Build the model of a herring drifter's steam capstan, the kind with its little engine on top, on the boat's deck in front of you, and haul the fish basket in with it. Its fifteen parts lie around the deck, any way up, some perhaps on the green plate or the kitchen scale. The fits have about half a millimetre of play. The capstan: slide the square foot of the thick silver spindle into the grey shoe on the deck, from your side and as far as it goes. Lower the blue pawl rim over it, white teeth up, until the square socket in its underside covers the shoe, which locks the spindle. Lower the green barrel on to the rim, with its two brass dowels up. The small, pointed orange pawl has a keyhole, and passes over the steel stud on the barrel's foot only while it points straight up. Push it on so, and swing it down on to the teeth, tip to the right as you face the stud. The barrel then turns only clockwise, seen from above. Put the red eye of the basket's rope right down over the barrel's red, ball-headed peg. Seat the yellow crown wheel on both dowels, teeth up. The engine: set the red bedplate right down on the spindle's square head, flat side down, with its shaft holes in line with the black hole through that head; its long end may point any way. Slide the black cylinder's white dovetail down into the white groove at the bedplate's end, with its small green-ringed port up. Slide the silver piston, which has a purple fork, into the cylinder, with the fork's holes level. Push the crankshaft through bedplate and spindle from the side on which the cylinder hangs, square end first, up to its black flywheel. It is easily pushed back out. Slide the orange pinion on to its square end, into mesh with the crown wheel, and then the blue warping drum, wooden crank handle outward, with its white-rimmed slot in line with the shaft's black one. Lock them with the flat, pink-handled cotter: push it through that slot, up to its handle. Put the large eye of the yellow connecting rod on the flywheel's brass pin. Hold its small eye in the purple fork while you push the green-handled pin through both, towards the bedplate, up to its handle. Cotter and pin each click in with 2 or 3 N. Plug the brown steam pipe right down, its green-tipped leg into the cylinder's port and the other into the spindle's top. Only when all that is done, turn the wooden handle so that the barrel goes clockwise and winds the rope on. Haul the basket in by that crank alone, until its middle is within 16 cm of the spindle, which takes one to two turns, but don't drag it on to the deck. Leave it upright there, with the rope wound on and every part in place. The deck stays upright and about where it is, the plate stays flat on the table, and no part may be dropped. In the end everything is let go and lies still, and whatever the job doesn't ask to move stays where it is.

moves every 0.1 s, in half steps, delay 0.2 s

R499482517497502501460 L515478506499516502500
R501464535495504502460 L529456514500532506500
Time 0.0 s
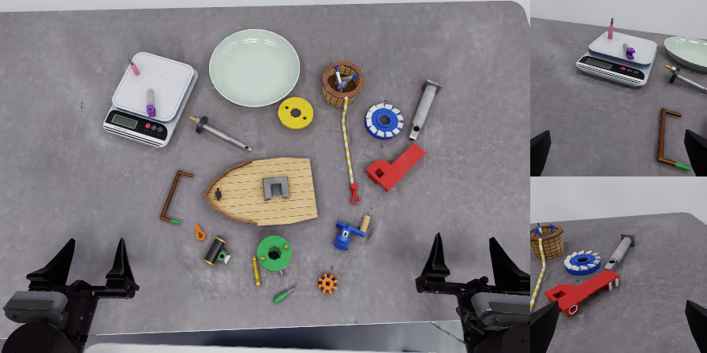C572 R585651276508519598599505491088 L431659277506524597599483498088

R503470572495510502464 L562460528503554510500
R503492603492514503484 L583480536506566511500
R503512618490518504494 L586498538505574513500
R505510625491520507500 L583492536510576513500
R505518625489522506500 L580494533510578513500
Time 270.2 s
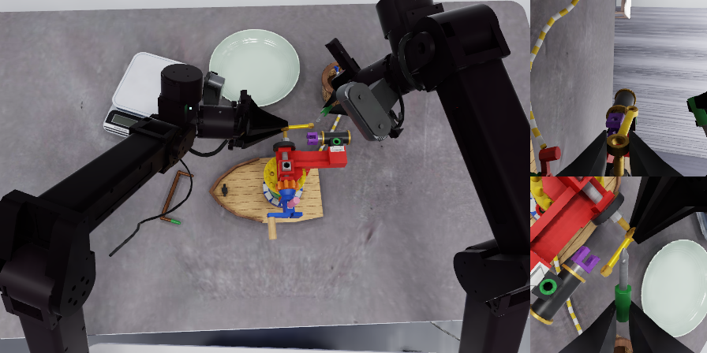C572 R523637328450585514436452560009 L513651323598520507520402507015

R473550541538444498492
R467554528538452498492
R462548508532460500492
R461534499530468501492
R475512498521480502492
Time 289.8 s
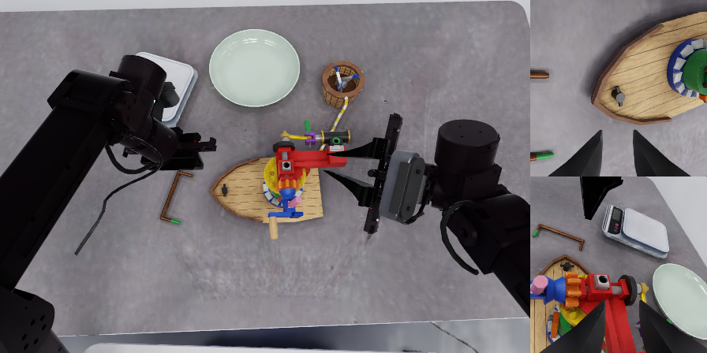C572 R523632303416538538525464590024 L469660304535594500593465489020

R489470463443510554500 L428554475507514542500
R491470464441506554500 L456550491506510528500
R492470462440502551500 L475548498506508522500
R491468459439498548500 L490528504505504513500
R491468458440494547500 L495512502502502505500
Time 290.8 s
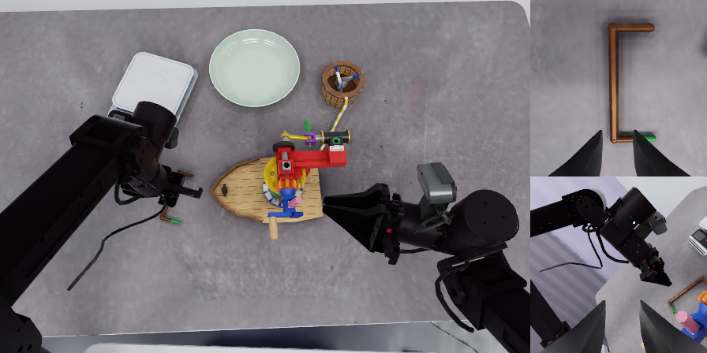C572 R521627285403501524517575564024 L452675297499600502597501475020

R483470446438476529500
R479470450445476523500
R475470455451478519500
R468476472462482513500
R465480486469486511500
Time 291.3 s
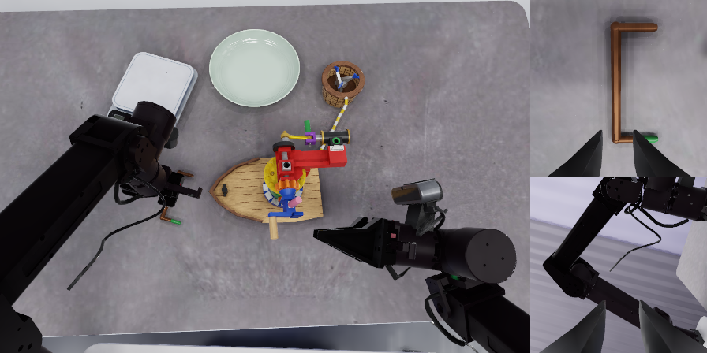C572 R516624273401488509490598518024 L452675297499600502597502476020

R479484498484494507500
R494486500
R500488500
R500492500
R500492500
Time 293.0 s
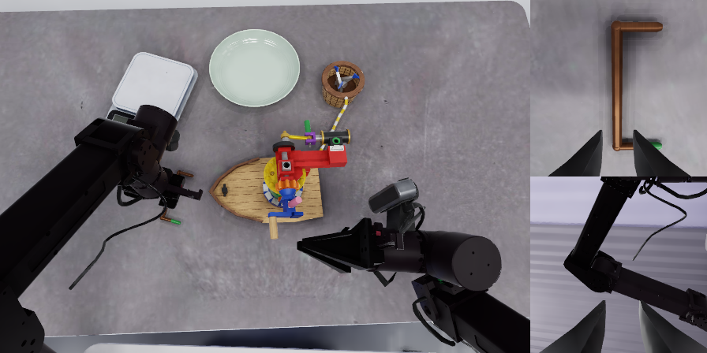C572 R511621270401484504484599500024 L451678297499600502597502476020

L500534504
L501518503
L501508503
hold
hold
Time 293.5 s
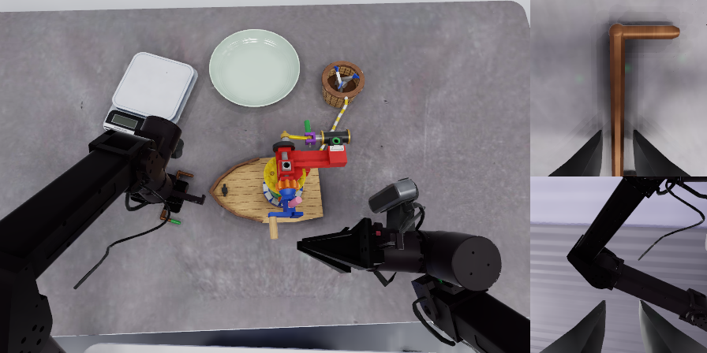C572 R511621270401484504484599500024 L451687297499600502597502476020

hold
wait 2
L501502498499500502479
L501502498499500502479
L501500498500500500492
L501500498500500500493
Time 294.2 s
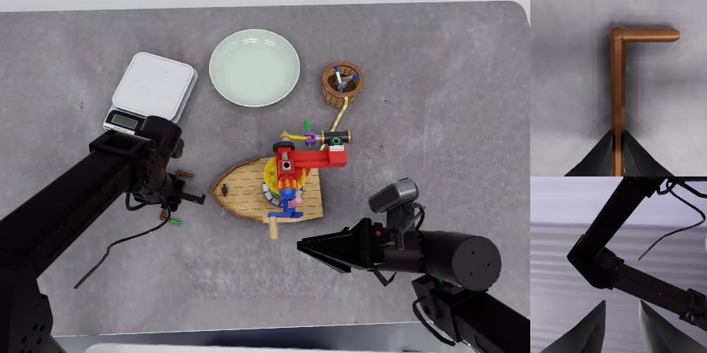C572 R511621270401484504484599500024 L451688298498600502597502476008

L501500498500500500493
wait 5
L501478498503504499493
L501456498506508500493
L512432498520524498493
L521422496532536496493
L533422492542548493493
L540424493546556493493
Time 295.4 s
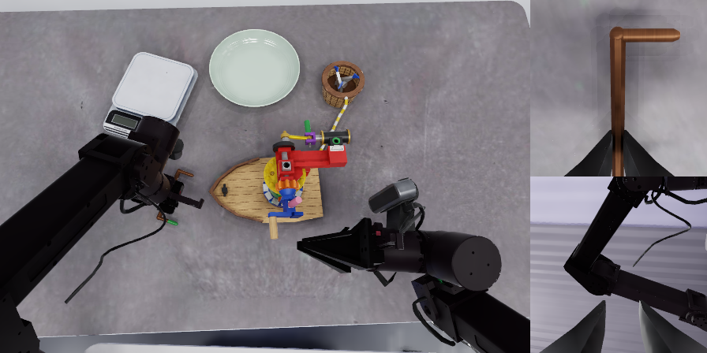C572 R511621270401484504484599500024 L452680296500600510594503467007

L542428493548560494493
L543430496551560493493
L543434496551560491493
L545434497553560492493
L545434497553562492493
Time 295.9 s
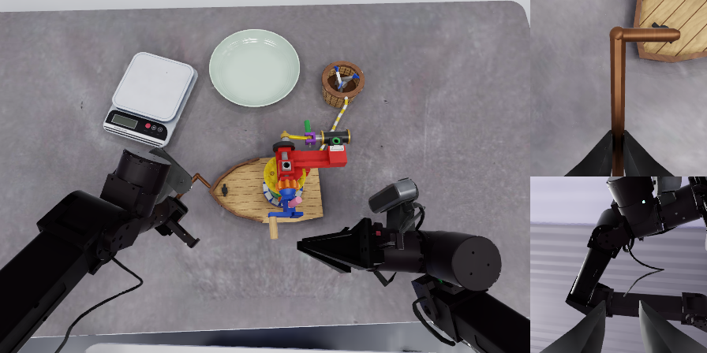C572 R511621270401484504484599500024 L459666293514592537575515436007

L545434495554562490493
L546432493554562490493
L544432492554562490493
L545430490554562490493
L544430488554562490493
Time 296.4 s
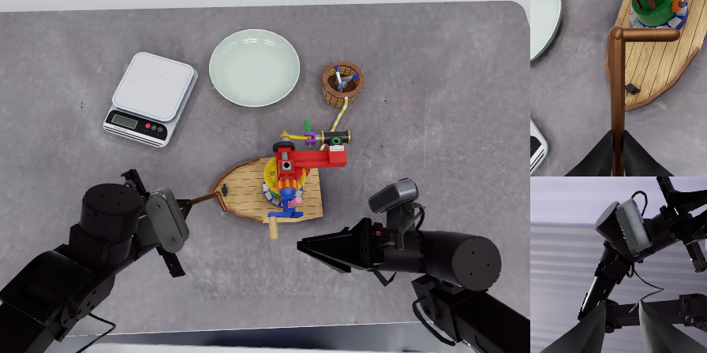C572 R511621270401484504484599500024 L469653290545570556537543417007

L545430486556562490493
L544430483556562490493
L545430480556564490493
L546430478556564490493
L547430474555562492493
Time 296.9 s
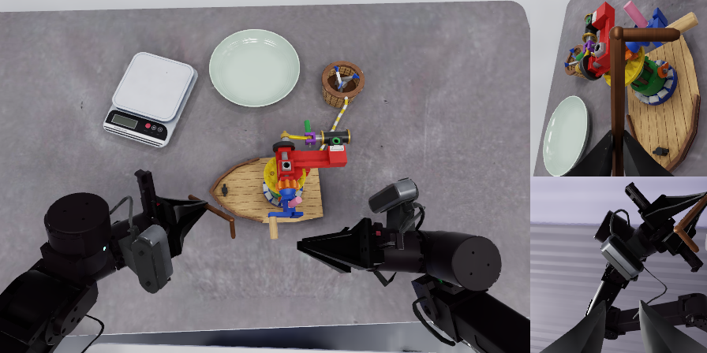C572 R511621270401484504484599500024 L480640287575545549503571430007

L547426474556562490493
L548426472554560490493
L547430470551558491493
L549438470545552490493
L551448471540546493493
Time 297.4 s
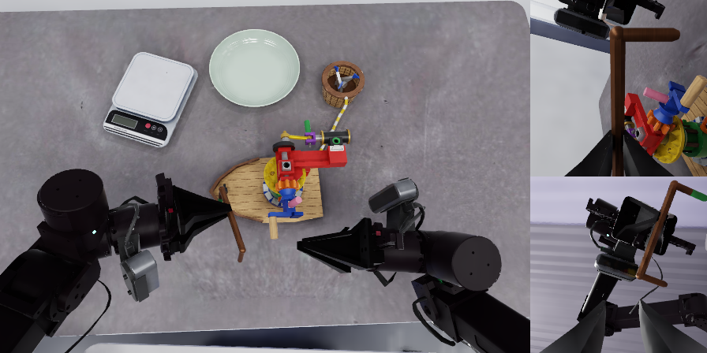C572 R511621270401484504484599500024 L492626282594526521482592466007

L550472477530536495493
L550488484526530495493
L529496492515518495493
L510488496509508495493
L501484498506502496493
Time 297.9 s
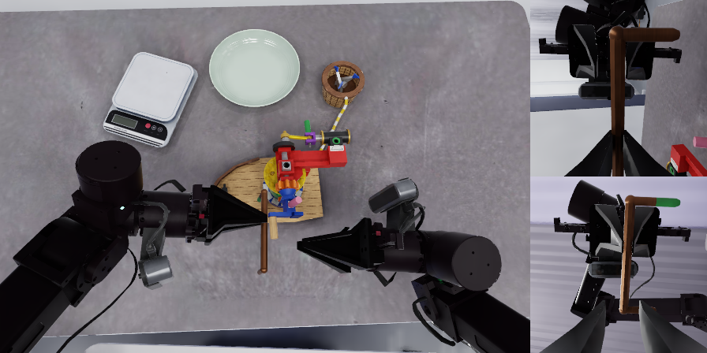C572 R511621270401484504484599500024 L503620277598520498480598494007

L499488497
L499488497
L498488499
L500492500
L500494500
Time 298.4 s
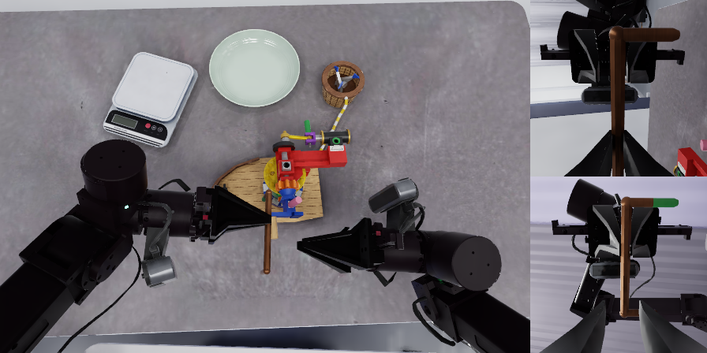C572 R511621270401484504484599500024 L505619277598519496481598498008

L500496500
hold
hold
hold
hold
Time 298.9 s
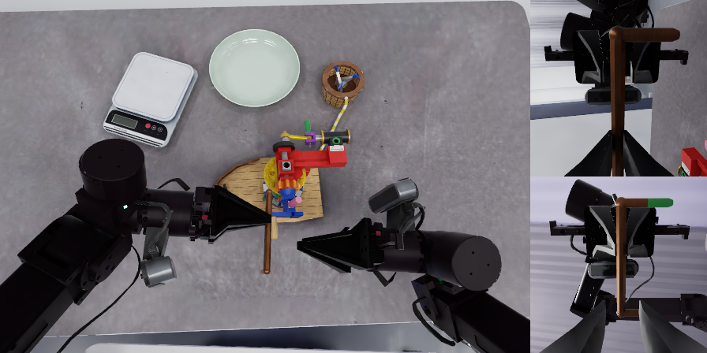C572 R511621270401484504484599500024 L505618277598518495482598499008

R483496499
R467492502501502498500
R459494505
R458496507
R463498506
R468498504
R481500503
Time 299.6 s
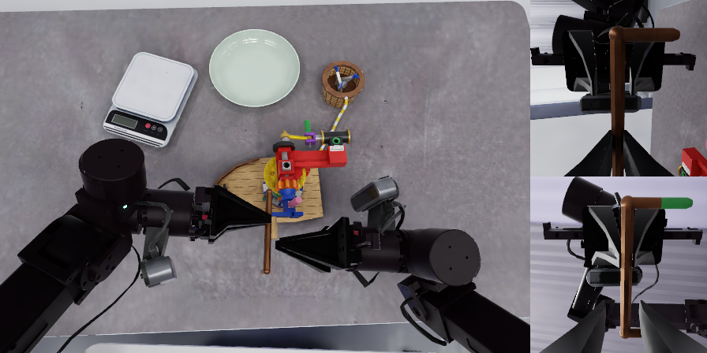C572 R503619270401484504484599501024 L505618277598518495482598499008

R493502501
R499504502
hold
hold
hold
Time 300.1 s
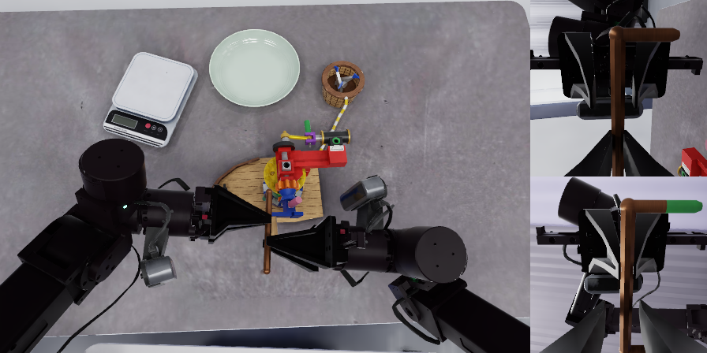C572 R500619270401484504484599501024 L505618277598518495482598499008

R499502502500500500477
R499502502500500500477
R500500500500500500490
R500498500500500500494
R500500500500500500494
R500500500500500500494
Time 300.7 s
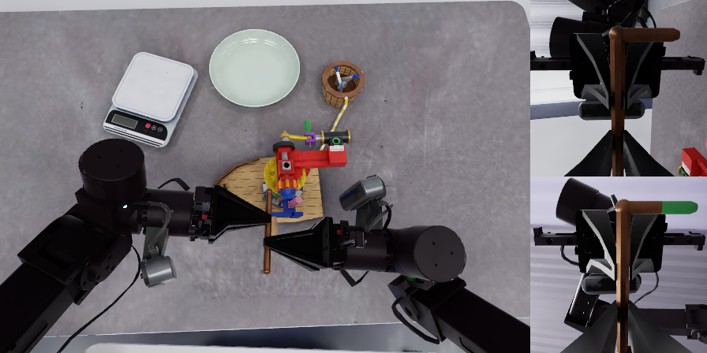C572 R499619270401485504485599500007 L505618277598518495482598498008

hold
hold
hold
hold
L500500500500500500514
L500500500500500500511
L500500500500500500507
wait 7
L480498501
L461494501
L440490499
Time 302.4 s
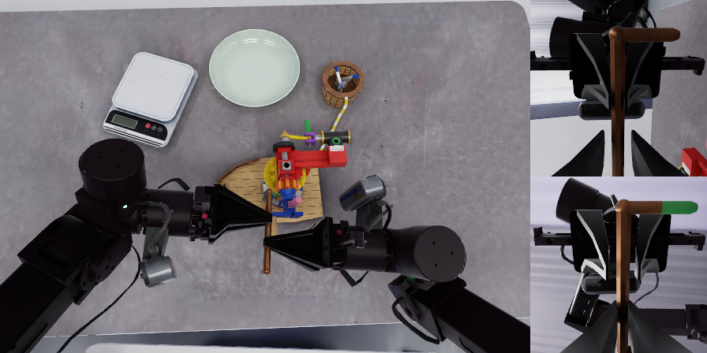C572 R499619270401485504485599500007 L505618277598518495482598498018

L430492497
R515476495500508500494 L456484508482496501500
R528452490498518499494 L489474517466490499500
R559474514497532497494 L507500535447480498500
R581516540490544492494 L511534552434472497500
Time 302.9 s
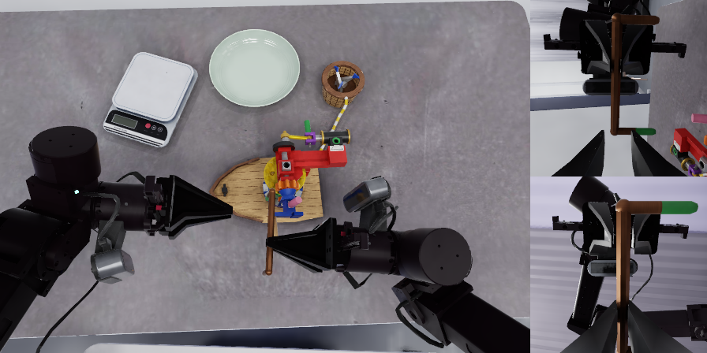C572 R501616269402484507484599501007 L493614279598518497482598493018

R578554573487556490494 L513552557425468497500
R566564587489562491494 L512550555424466497500
R547572601490568492494 L510546549424466495500
R537572606492568493494 L510548549424466495500
R520564603496564494494 L511550548424466495500
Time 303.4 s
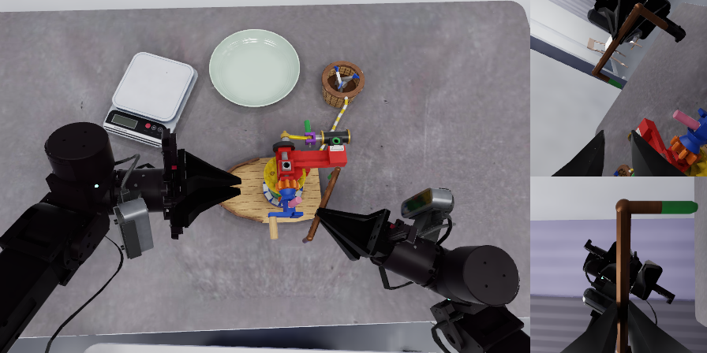C572 R518621282412491547490599501007 L495622289598517510492581442018

R510554597498560495494 L511552546424466495500
R496538585501548498494 L511554546426468496500
R487526575503538499494 L511554546428468496500
R482516560502526501494 L516552541437472496500
R481512546500520500494 L518552535443474496500
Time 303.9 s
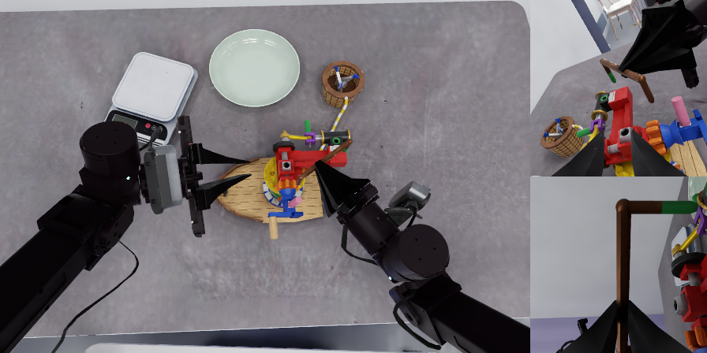C572 R522637303440500580496600497007 L497633298595523522511540409018

R489506526502510501494 L522548526456480497500
R497502507 L524544521466482499500
L516526513481490499500
L506510507494494500500
L500498504
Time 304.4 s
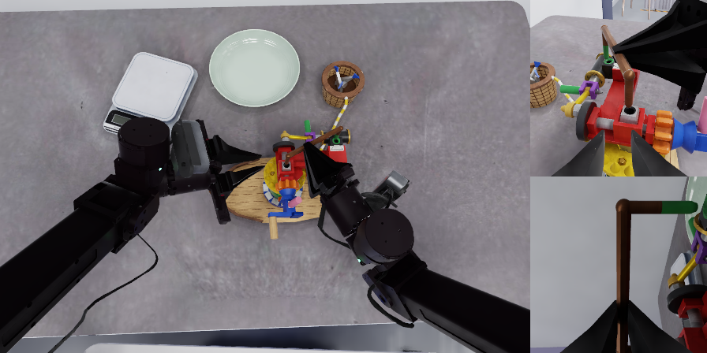C572 R518640312451500587496600498007 L501646305591533527530498405018

L500500504
hold
hold
hold
hold
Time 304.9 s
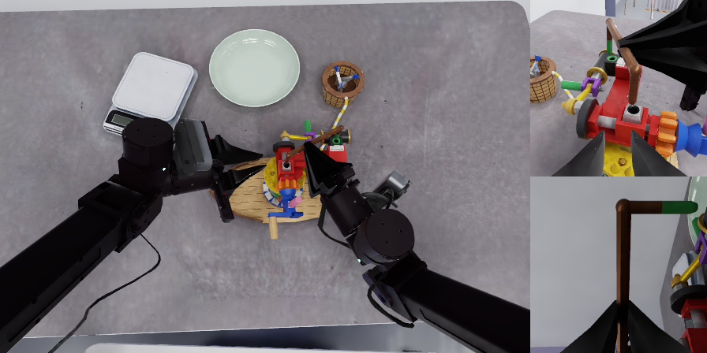C572 R518640312451499587495600498007 L502646305590533529531496405018

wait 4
R501500498
R501502498
R500504500
R500504500
R500506500
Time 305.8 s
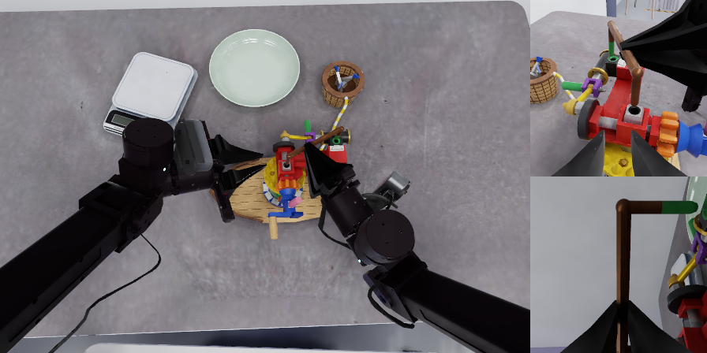C572 R519640312451500587496600498007 L502646306590533529532497405018

R500506500
R500508500
R498508499
R499508497
R499508497
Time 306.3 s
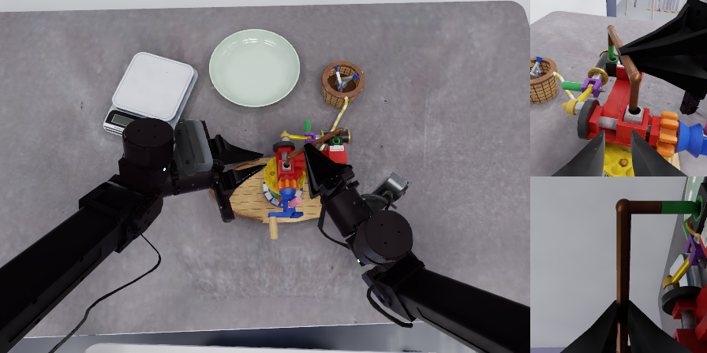C572 R519642312451499587496600498007 L502646306590533529532497405018

R499510497
R498508499
R498508499
R498508499
R498508499
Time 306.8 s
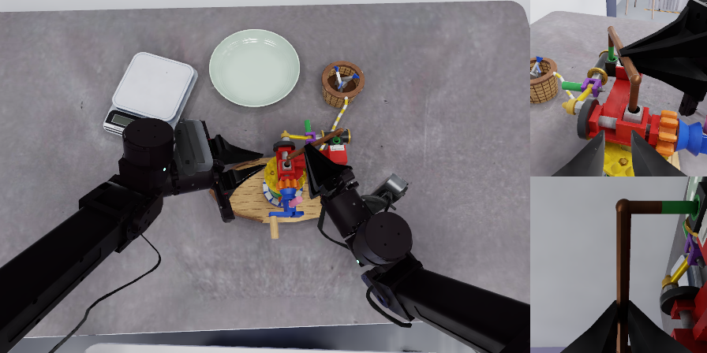C572 R519642312451498587495600500007 L502646306590533529532497405018

R498508499
R498508499
R498508499
R498506499
R498506499
R498506499
R498506499
R500506500
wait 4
R499502502496498498494
R499506502
R501510503
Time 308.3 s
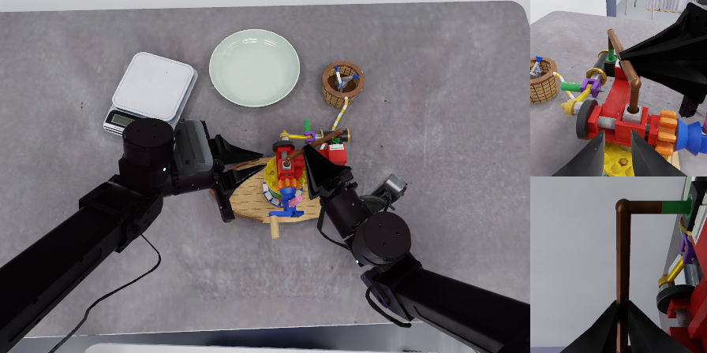C572 R519643312451499587496600499008 L502646306590533529532497405018

R499510502
R500514500
R502518501
R502520501
R500518500
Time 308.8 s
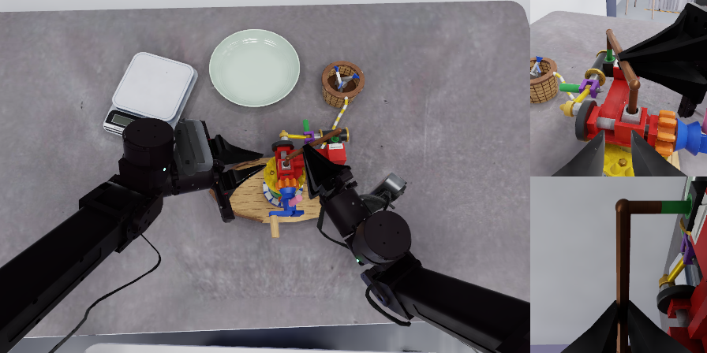C572 R518643312450498587495600499007 L502646306590533529532497405018

R500518500494500498494
R501518503494502498494
R502518501494500498494
R500518500493500497494
R500518500493500497494
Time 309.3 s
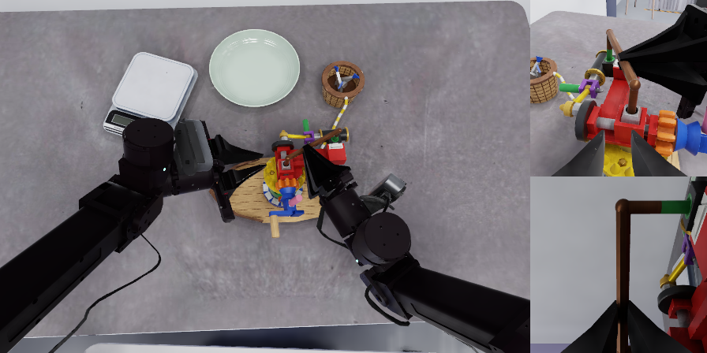C572 R518643312450497587495600501007 L502646306590533529532497405018

R500518500493500497494
R500518500494500498494
R500516500494500498494
R500514500
R500514500494500498494
R500514500494500498494
R500514500494500498494
R500514500494500498494
R500514500494500498494
R500514500
R500514500
R500514500
R500514500
R500508500
R499504502
R501502503
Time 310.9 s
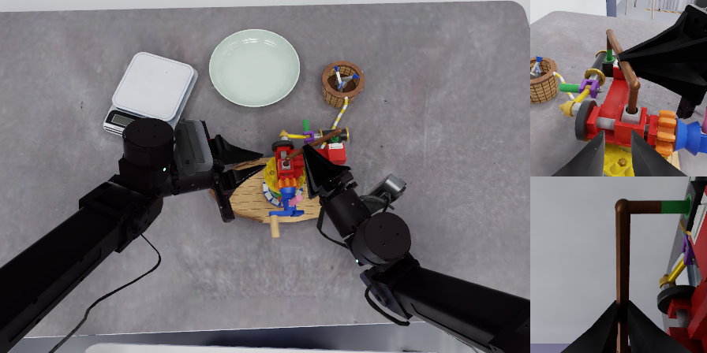C572 R518643312450497587495600501007 L502646306590533529532497405018

R501498503
R501492503
R501488503
R501488503
R501488503
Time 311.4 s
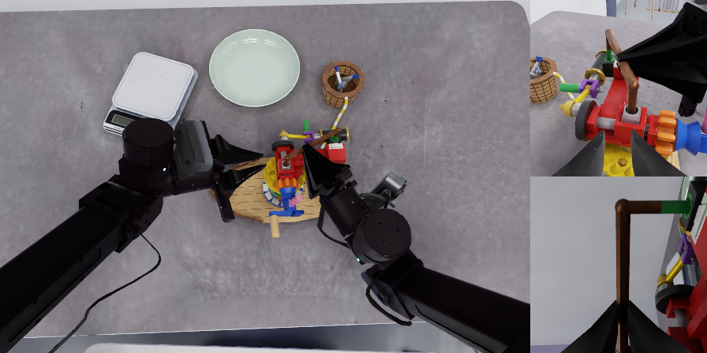C572 R518643312450501586497600497007 L502646306590533529532497405018

R502490501
R502488501
R502488501
R502492501
R501492503
R502492501
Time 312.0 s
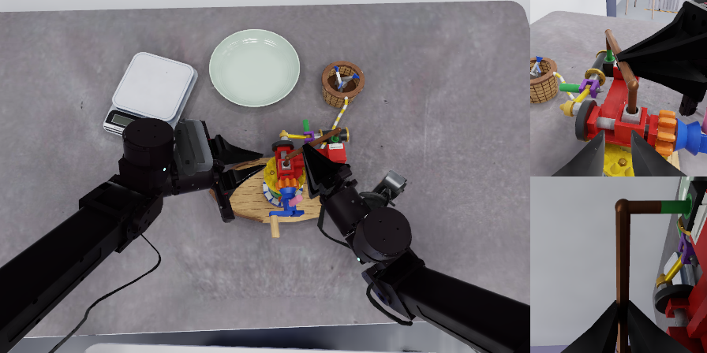C572 R518643313450502586497600496007 L502646306590533529532497405018

R502492501
R502492501
R502492501
R502492501
R502492501
R500494500
R500494500
R502494501
R502494501
R500496500
R500496500
R500496500
R500496500
R499496502
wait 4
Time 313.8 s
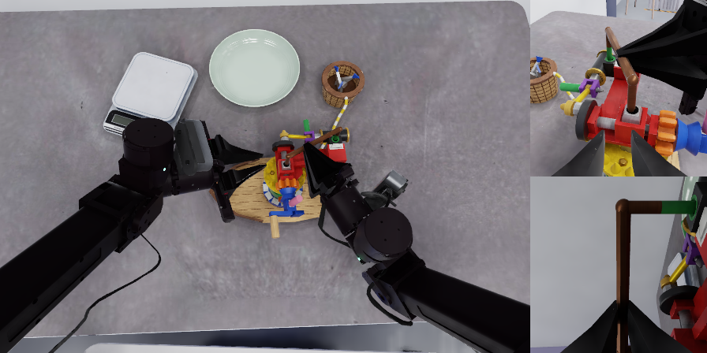C572 R519642313450501587496600497007 L502646306590533529532497405018

hold
R501502498
R499506497
R499508497
R499510497
R499512497
R499514497
R499516497
R499518497
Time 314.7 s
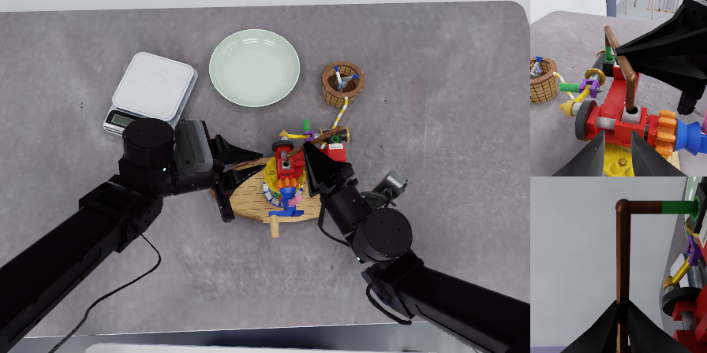C572 R518642313450499587495600498007 L502646306590533529532497405018

R499522497
R499524497
R499528497495498496494
R499528497493498495494
R499526497492498494494
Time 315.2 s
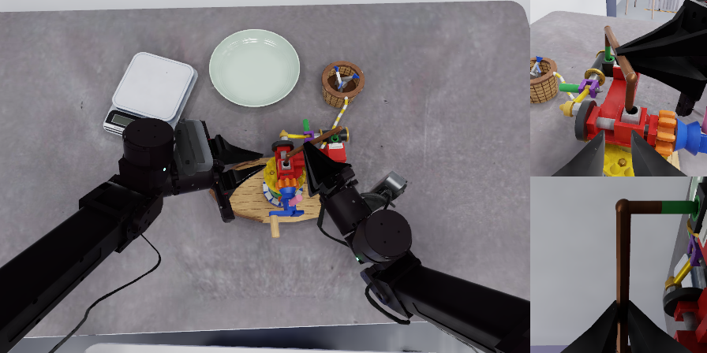C572 R518642313450497587493600500007 L502646306590533529532497405018

R499528497492498494494
R499528497492498494494
R497528497492498494494
R497526497492498494494
R499524497493498495494
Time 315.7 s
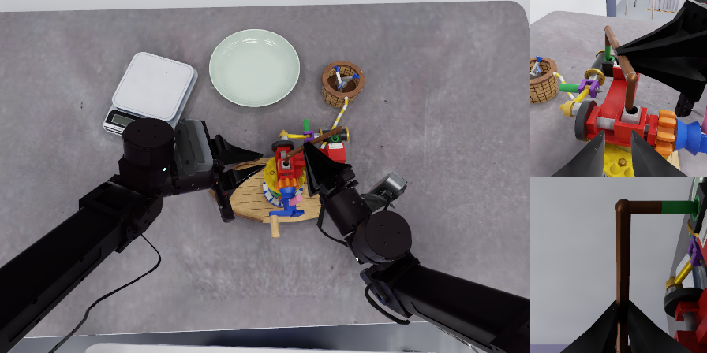C572 R518642313451495587493600501007 L502646306590533529532497405018

R498522499493498495494
R500518500493500495494
R500518500493500495494
R500518500493500495494
R500518500495500496494
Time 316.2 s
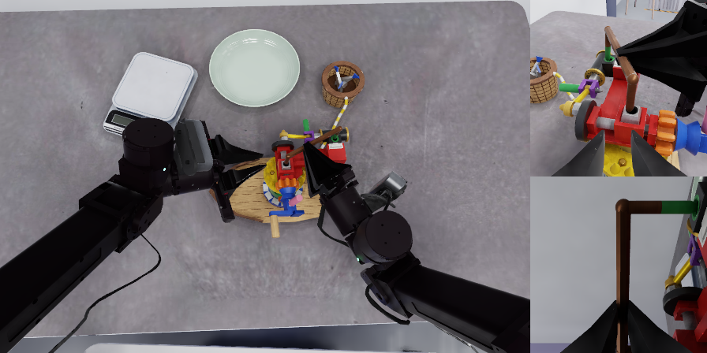C572 R518642313450496586493600501007 L502646306590533529532497405018

R500518500495500496494
R500516500495500496494
R498518499495500496494
R498518499495500496494
R500518500494500498494
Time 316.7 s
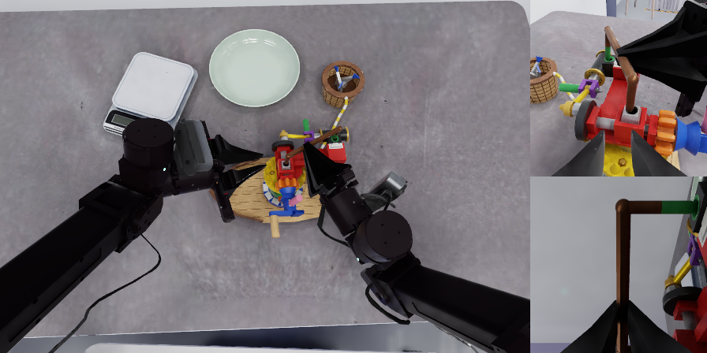C572 R518642313450496586493600501007 L502646306590533529532497405018

R500518500495500496494
R500512500493500495494
R498508499493500495494
R499506502493500495494
R499500502495500496494
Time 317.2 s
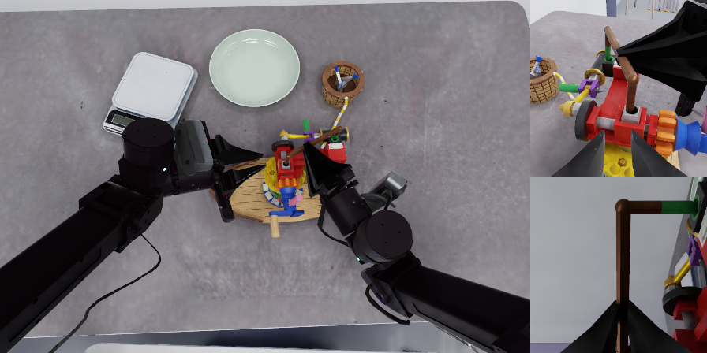C572 R518642313450497586494600500007 L502646306590533529532497405018

R499496502
R499492502
R499492502
R499488502
R499488502
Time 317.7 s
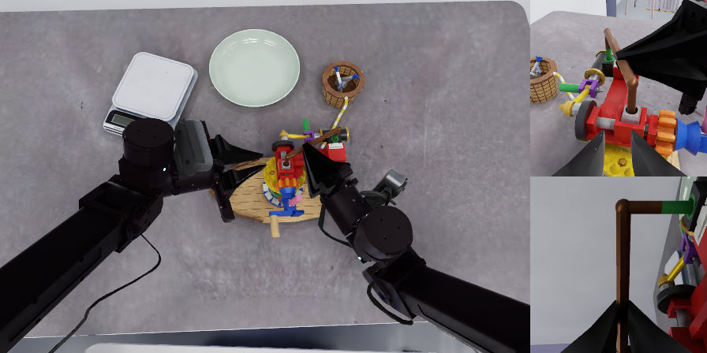C572 R518643313449502586497600496007 L502646306590533529532497405018

R499488502
R499488502
R499488502
R499488502
R501490503
R502492501
R500492500
R501492503
R502492501
R502492501
R500492500
R500492500
R502494501
R502494501
R500494500
R500494500
R500494500
R500494500
R500494500
R500496500
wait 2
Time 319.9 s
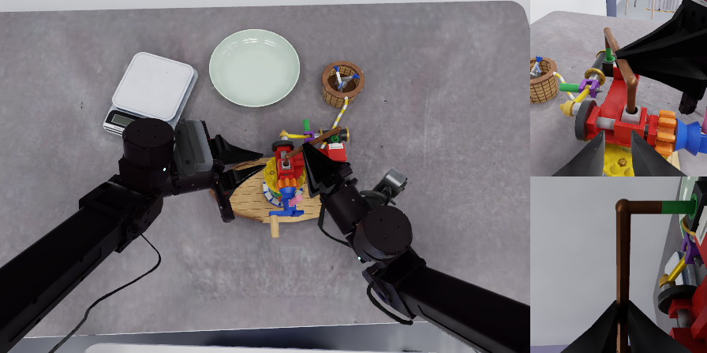C572 R518642313450502586497600496007 L502646306590533529532497405018

hold
hold
R496502498
R496502498
R498504499
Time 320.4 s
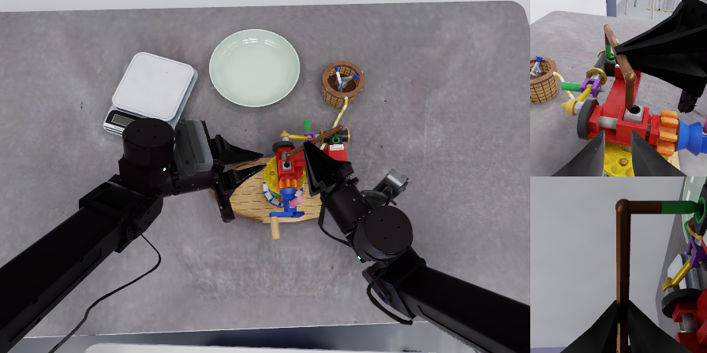C572 R519642313450501587497600497007 L502646306590533529532497405018

R498502499
R499502497500496500494
R500502496501494503494
R500504496
R502506496
R501508498
R501510498
